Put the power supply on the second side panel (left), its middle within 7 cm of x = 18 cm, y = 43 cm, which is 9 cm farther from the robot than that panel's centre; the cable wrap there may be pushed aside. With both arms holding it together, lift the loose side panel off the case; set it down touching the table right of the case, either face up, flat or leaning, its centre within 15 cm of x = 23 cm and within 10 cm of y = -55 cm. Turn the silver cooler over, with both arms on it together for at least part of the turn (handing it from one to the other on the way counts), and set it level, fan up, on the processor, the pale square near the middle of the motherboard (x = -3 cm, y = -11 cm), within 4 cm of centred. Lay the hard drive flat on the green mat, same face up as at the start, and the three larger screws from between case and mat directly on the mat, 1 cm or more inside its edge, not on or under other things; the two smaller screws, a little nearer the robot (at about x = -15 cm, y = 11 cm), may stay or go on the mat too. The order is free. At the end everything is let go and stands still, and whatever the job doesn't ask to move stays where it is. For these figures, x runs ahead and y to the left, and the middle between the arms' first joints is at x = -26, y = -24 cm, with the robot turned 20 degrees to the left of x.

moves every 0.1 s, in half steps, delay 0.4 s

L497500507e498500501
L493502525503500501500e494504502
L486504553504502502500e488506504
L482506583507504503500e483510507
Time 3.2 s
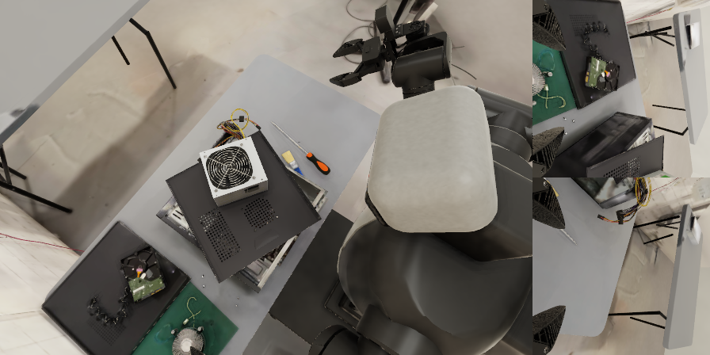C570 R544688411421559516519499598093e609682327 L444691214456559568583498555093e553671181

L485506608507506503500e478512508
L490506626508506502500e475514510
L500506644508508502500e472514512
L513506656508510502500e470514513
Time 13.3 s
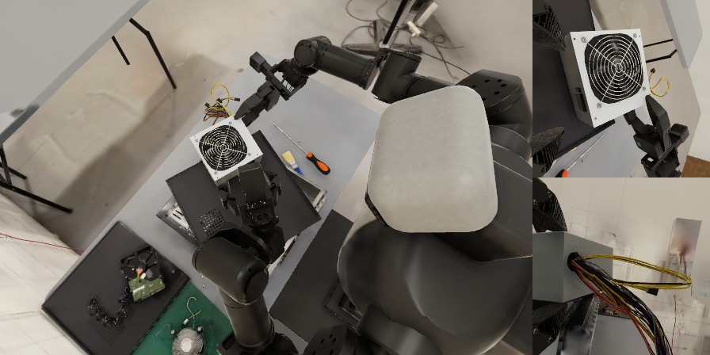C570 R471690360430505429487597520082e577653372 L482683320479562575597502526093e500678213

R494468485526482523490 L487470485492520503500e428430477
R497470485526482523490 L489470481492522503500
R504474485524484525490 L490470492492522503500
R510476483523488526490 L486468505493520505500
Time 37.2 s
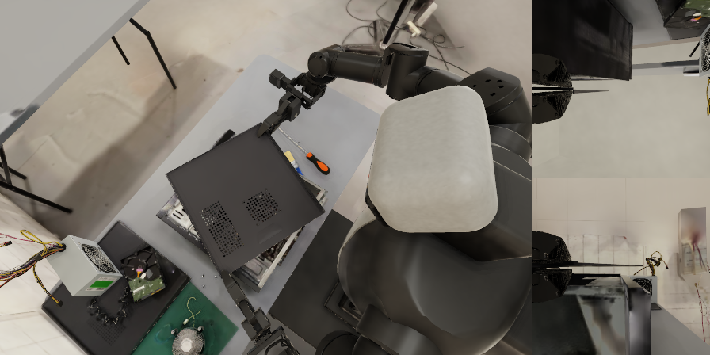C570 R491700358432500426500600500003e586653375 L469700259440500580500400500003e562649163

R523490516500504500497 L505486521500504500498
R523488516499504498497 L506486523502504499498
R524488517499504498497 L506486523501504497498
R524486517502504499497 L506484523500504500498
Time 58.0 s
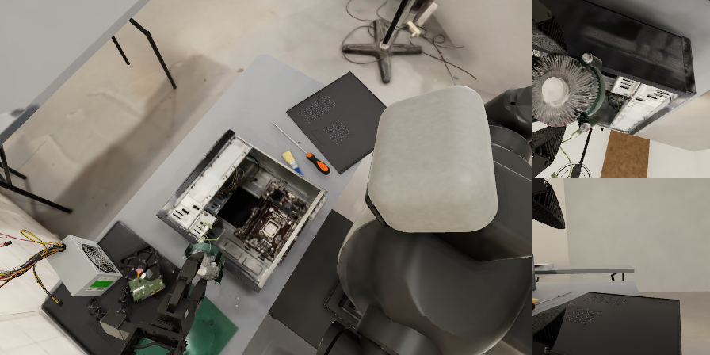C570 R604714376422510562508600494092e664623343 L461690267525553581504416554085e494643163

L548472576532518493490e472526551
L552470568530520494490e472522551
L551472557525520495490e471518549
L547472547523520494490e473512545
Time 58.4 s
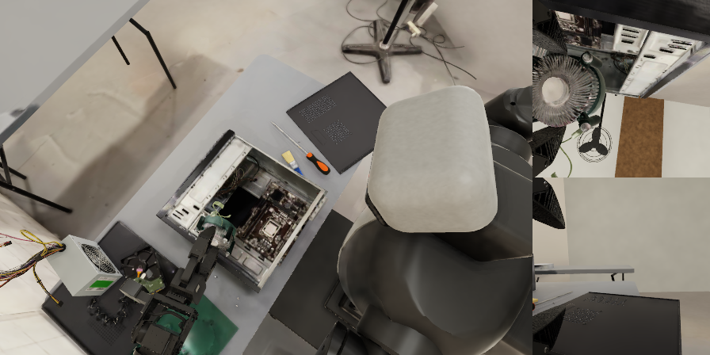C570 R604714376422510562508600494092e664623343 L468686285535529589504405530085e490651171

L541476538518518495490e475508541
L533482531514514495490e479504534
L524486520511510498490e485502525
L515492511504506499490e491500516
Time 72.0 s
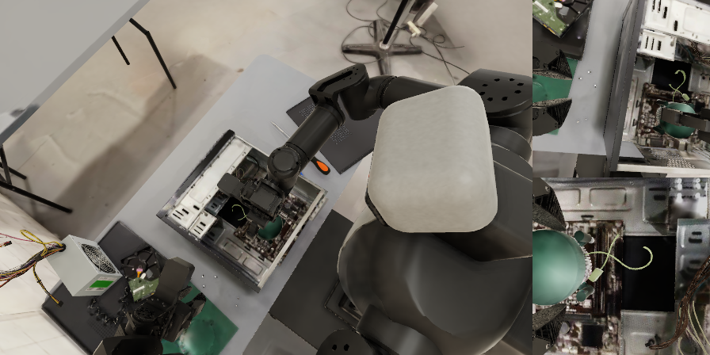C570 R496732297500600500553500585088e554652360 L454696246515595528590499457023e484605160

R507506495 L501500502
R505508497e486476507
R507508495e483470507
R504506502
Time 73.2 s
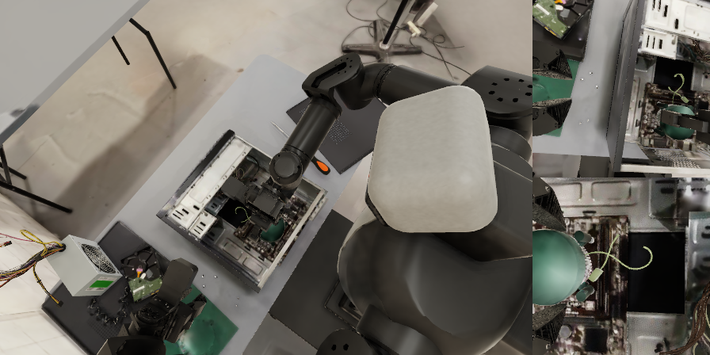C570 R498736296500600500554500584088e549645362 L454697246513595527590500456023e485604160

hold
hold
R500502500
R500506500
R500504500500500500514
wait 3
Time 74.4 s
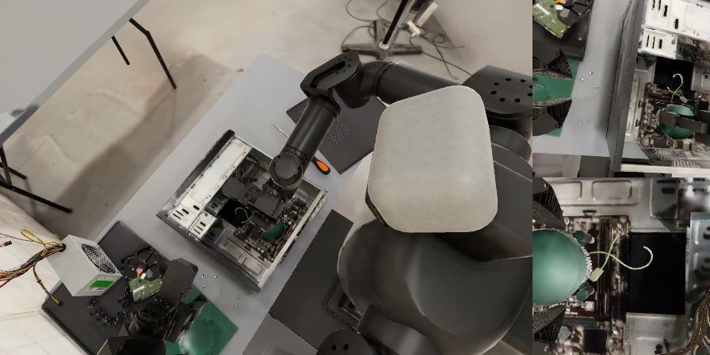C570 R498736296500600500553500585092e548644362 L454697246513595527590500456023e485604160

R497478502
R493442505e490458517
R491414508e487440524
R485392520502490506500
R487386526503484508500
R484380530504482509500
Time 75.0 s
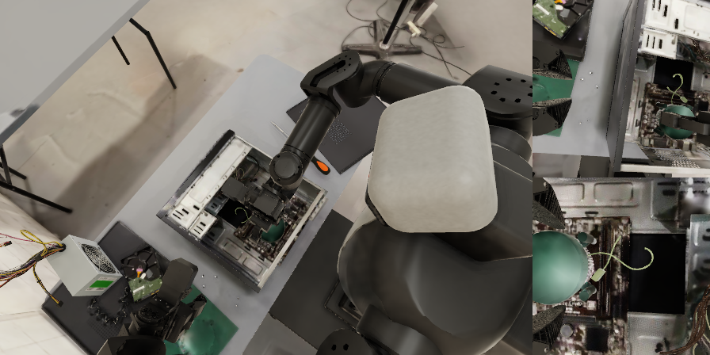C570 R498733296501600500553500585092e548642362 L454697246513595527590500456023e485604160

R485380527504482509500e500404529
R483380529504482509500e504396527
R484380533505480511500
R488428521503490508500
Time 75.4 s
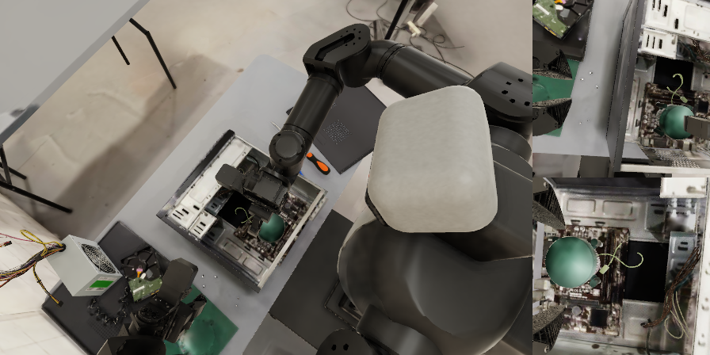C570 R497713299499600501546500589092e547629368 L454697246513595527590500456023e485604160

R491472508
hold
hold
hold
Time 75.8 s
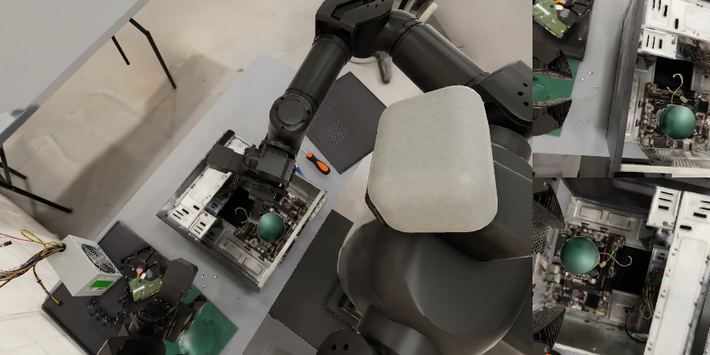C570 R495691304493600503534500594092e547613372 L454697246513595527590500456023e485604160

hold
L496512505502496499500e495508503
L487544524503488501500e480536514
L480588541503476501500e466570528
L486626551504468499500e462600541
L502650545499466498500e469616550
L525660529492466496500e483628553
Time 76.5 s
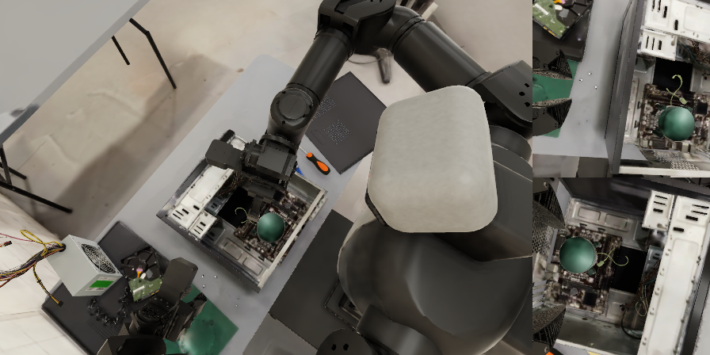C570 R494689305492600503534500594092e548612373 L453699247512595528591501458023e484607161

L545648523489470495500e498620553
L548620510488478496500e508596543
L538576503491488497500e509560528
L519532499496496498500e505524511
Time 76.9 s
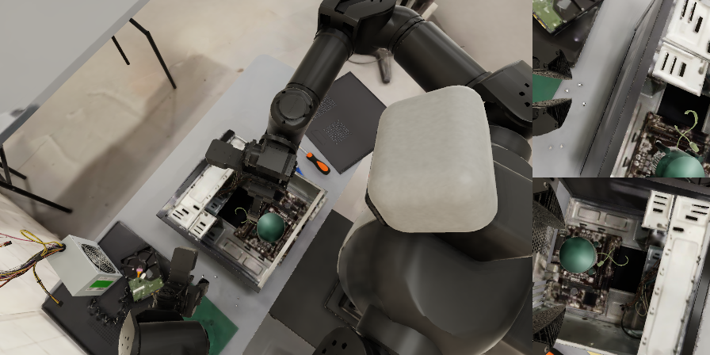C570 R494689305492600503534500594092e548612373 L450724255504595530598503479023e478625169

L502508499
L496502498
hold
hold
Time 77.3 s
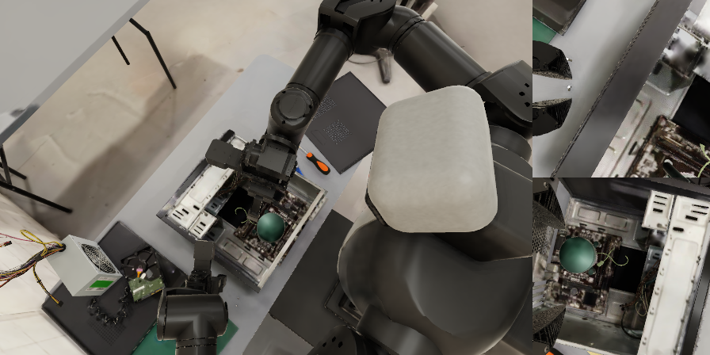C570 R494689305492600503534500594092e548612373 L458744257502597524600500492023e478642176

hold
L497504499
L499506498
L500508500
L500508500
L501510502
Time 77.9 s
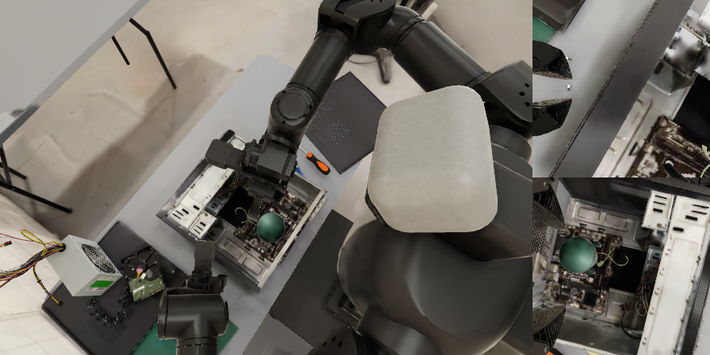C570 R494689305492600503534500594092e548612373 L458745257502597524600500492023e478642176

L501510502
L502510499
L500506500
L502506499
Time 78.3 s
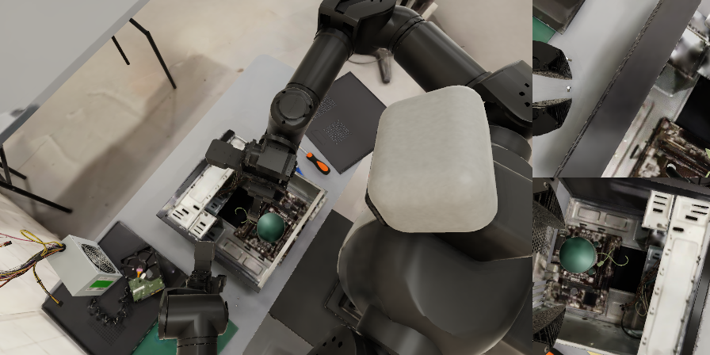C570 R494689305492600503534500594092e548612373 L457746257502597524600500492023e478643177

L500506500
L500506500
L502506499
L501506502
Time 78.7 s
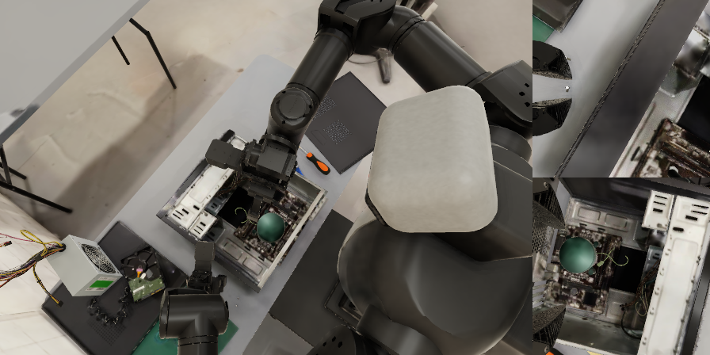C570 R494689305492600503534500594092e548612373 L457748257502597524600500492023e479644177

L500506500
L501506502
L500506500
L500500500
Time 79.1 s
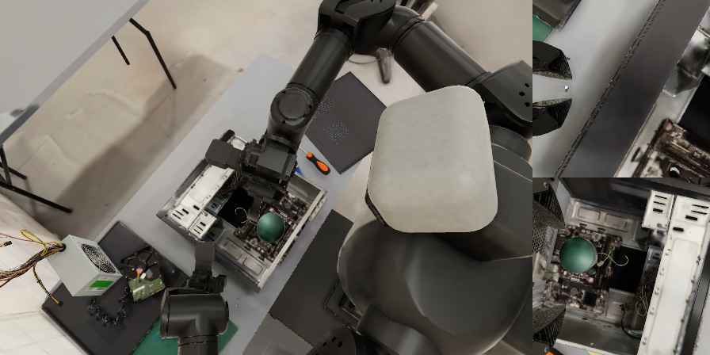C570 R494689305492600503534500594092e548612373 L457749257502597524600500492023e479644177

L500500500
hold
hold
hold
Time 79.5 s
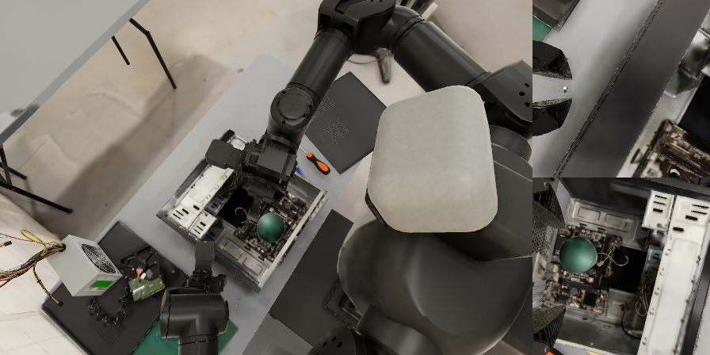C570 R494689305492600503534500594092e548612373 L457749258502597524600500492023e479644178

L502500499
L503498498
L503498498500500500478
L501498497501500502478
L497500499501500502485
L499500498500500500495
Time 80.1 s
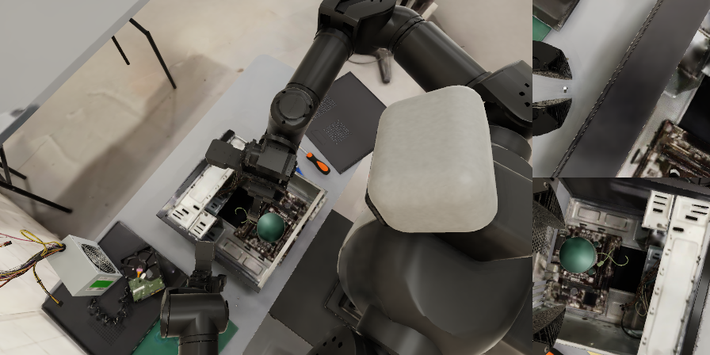C570 R494689305492600503534500594092e548612373 L457749257502597524600500492023e479644178

L499498498500500500495
L499500498500500500495
L497490499
L498480501
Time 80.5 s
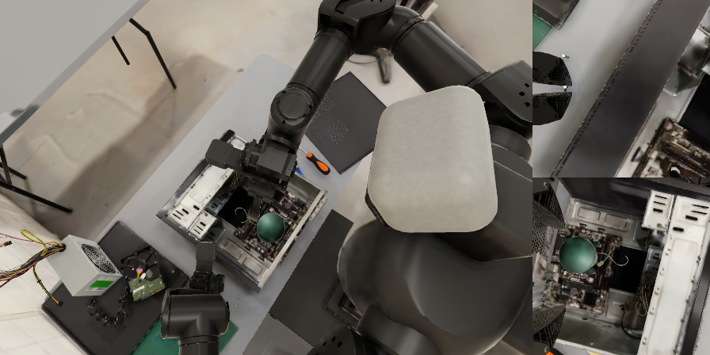C570 R494689305492600503534500594092e548612373 L458749257502597524600500492006e479644177

L472456471
L446440440
L450460449
L481486484
L503498505
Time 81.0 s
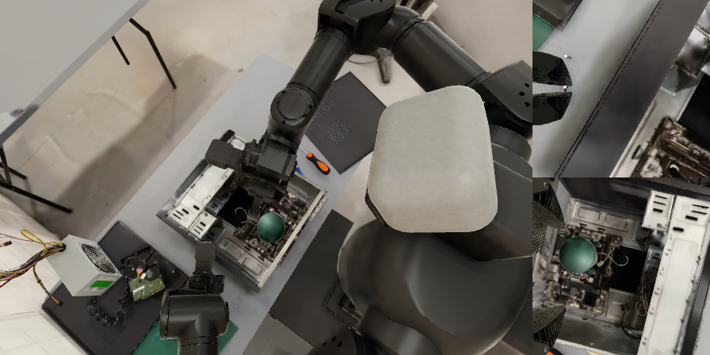C570 R494689305492600503534500594092e548612373 L458746256503597524600499492006e479642176

L502500503
hold
hold
hold
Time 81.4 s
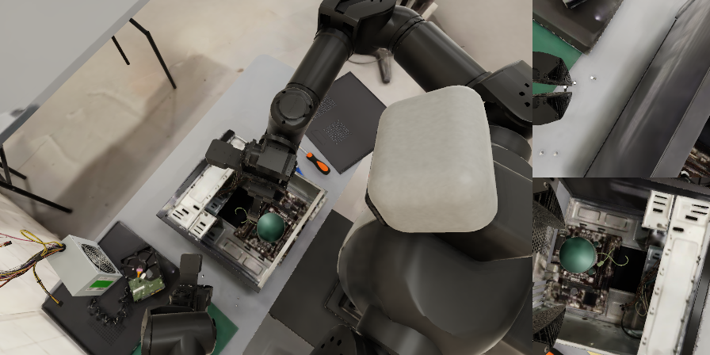C570 R494689305492600503534500594092e548612373 L451740249502597524600500493006e478634171

hold
L493504493
L486508483
L481514472
L481516469
L482514471
L481514472
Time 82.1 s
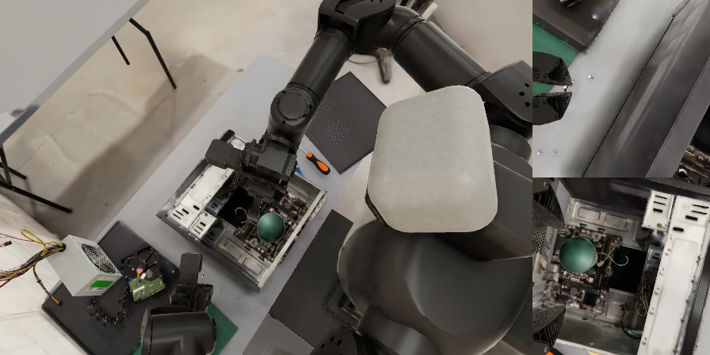C570 R494689305492600503534500594092e548612373 L450740249502597525600500492006e478634171

L481514472
L482514471
L482514471
L482512474
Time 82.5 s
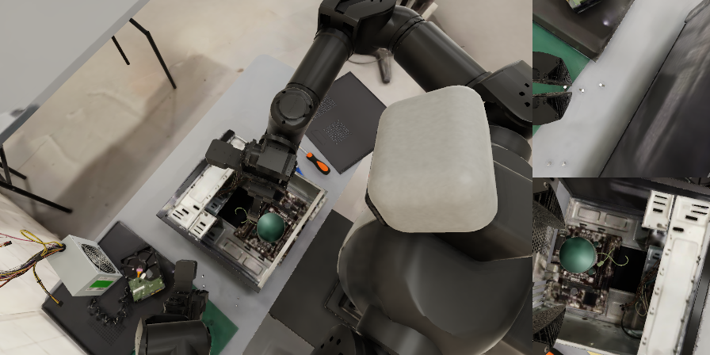C570 R494689305492600503534500594092e548612373 L447743245502597525600500492006e479633170

L488510479
L494514487
L497518492
L501514497
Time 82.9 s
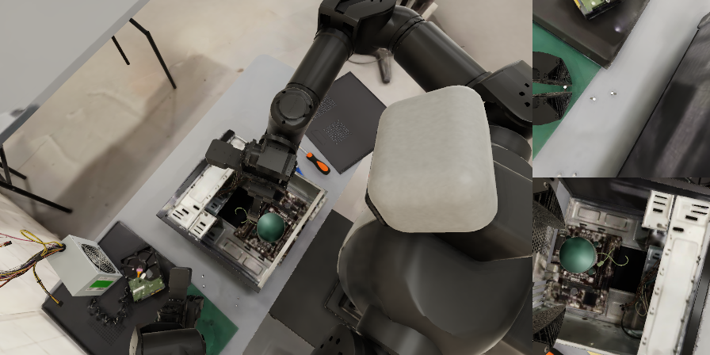C570 R494689305492600503534500594092e548612373 L443745241502597525600500492006e479632169

L502506496500500500517
L501502497500500500517
L499502496498498501515
L499500496498498501506
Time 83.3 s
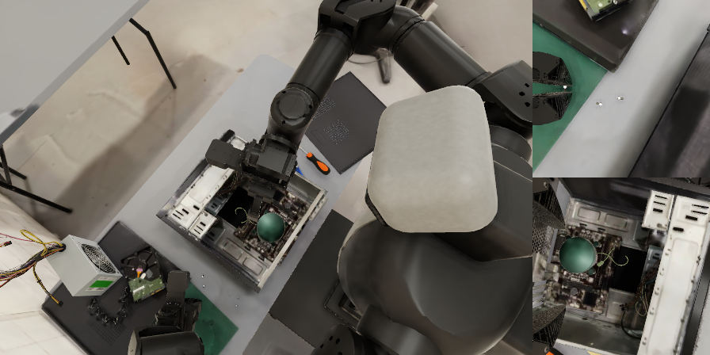C570 R494689305492600503534500594092e548612373 L442747239502597525600500492006e479633170

hold
hold
hold
hold
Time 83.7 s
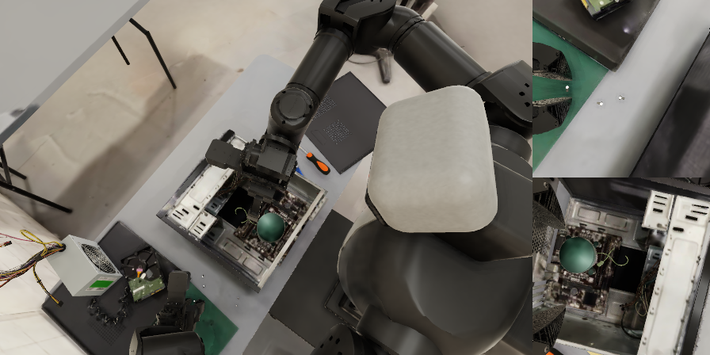C570 R494689305492600503534500594092e548612373 L442748239502597524600500493021e479633170

L499490498
L499480498
L507472517
L518468536
L514480534
L504492517
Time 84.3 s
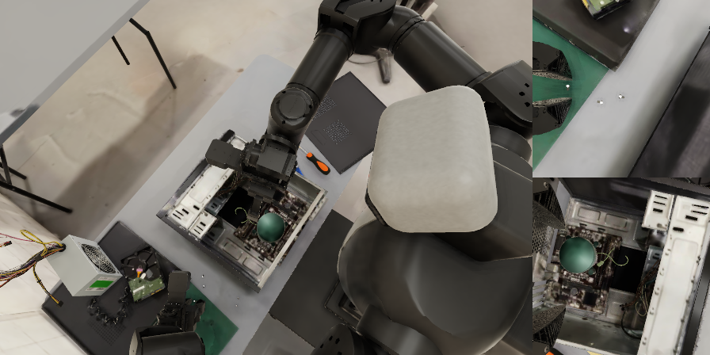C570 R494689305492600503534500594092e548612373 L443747239502597524600500493022e479633169

hold
hold
L504504509497500499500e495512511
L517514527489498498500e483534536
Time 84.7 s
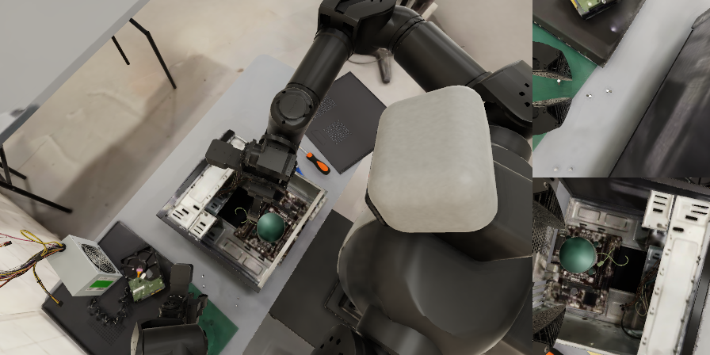C570 R494689305492600503534500594092e548612373 L445743243502597524600500493022e479632170

L529514548483500500500e473548560
L524506552487504502500e474538557
L510498532496504501500e486516529
L500498507
hold
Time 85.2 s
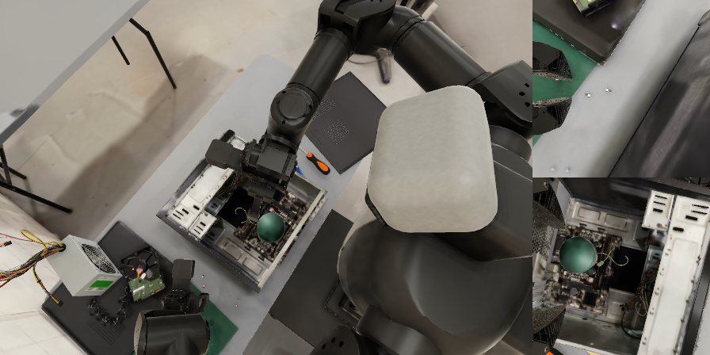C570 R494689305492600503534500594092e548612373 L446744245501598518600499495022e477635173

hold
hold
L499510498
L497520499
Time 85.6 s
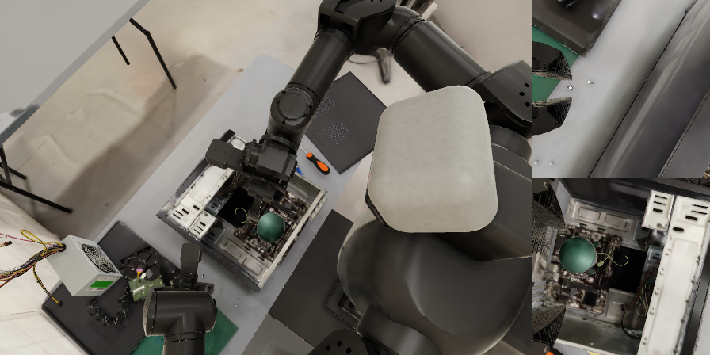C570 R494689305492600503534500594092e548612373 L449744250501599514600500493022e474640179

L501522502
L504520502
L503512501
L503508501
L501506502500500500479
L501504502500500500479
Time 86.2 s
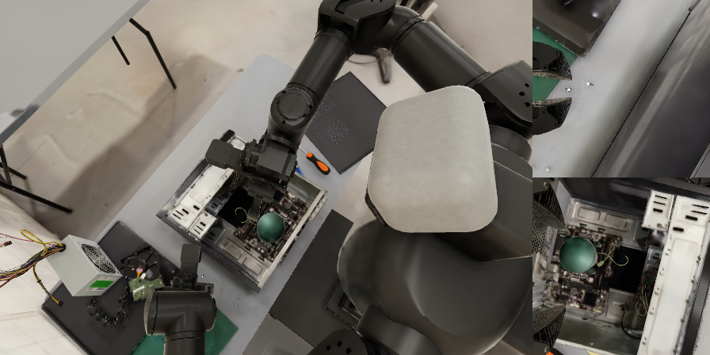C570 R494689305492600503534500594092e548612373 L448747250501599514600500493022e475641180

L501502502500500500486
hold
hold
hold
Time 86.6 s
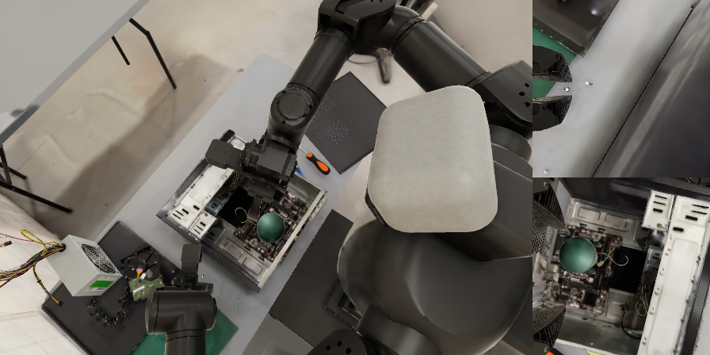C570 R494689305492600503534500594092e548612373 L448749250501599514600500493010e475641180

L502492499
L502482499
L495458465
L488440430
L488460440
L497486478
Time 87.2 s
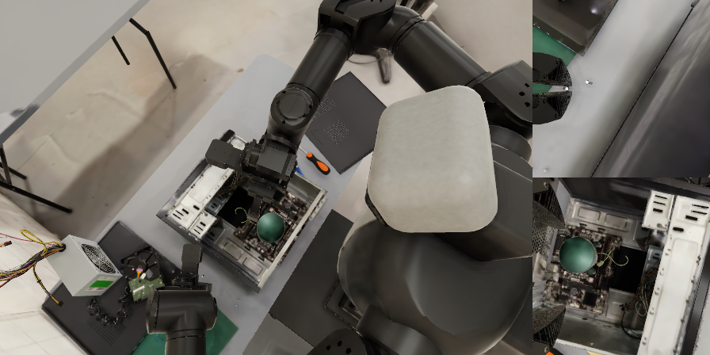C570 R494689305492600503534500594092e548612373 L449748250502599514600499493005e475640180

L507498503
hold
hold
hold
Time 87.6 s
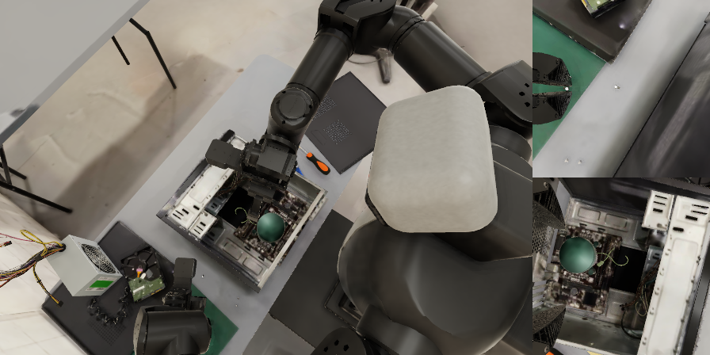C570 R494689305492600503534500594092e548612373 L447740241501599513600500493005e476632173

hold
L499506491
L497514482
L495520472
L497522471
L497522471
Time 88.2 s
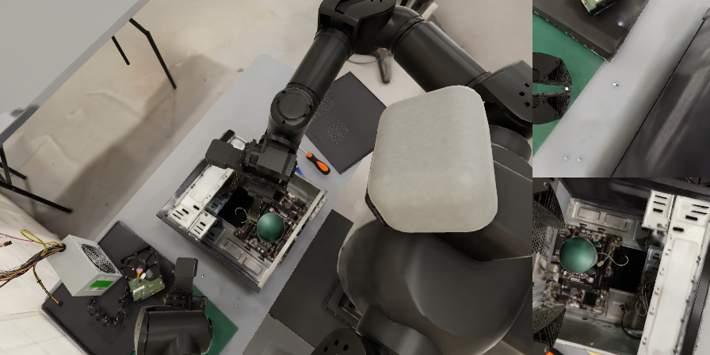C570 R494689305492600503534500594092e548612373 L447740241501599514600500493005e476632172

L498520472
L497516475
L499518484
L500520493
